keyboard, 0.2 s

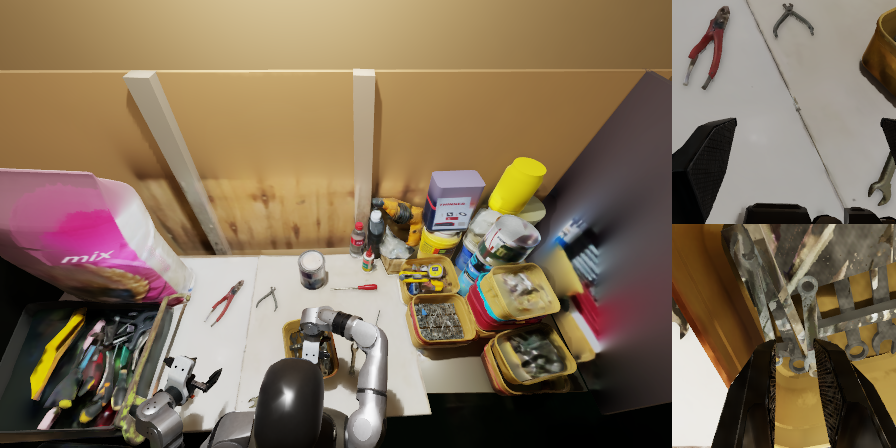R -41 954 311, 6 100 -5, -99 6 10, 19. L -345 864 221, 30 59 75, 94 -4 -34, 82. Camera 1051, 2 75 66, 100 -2 0

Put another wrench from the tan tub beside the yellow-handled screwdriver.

R> a7 f4 w1 x1
